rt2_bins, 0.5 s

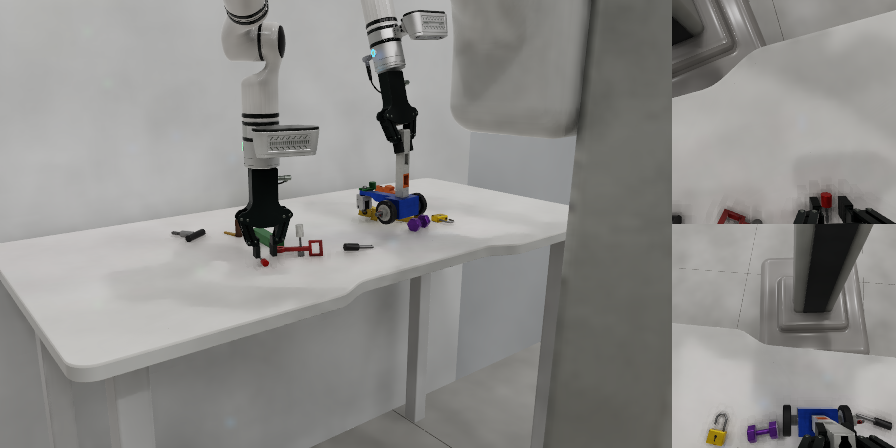R 281 -44 177, -25 -3 -97, -5 100 -1, 18. L 319 237 28, 0 0 -100, 30 95 0, 21. Camera -465 763 318, 73 -63 -26, -65 -76 0

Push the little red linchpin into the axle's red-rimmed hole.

0 128 128 128 128 128 128 255 129 128 118 128 128 128 170
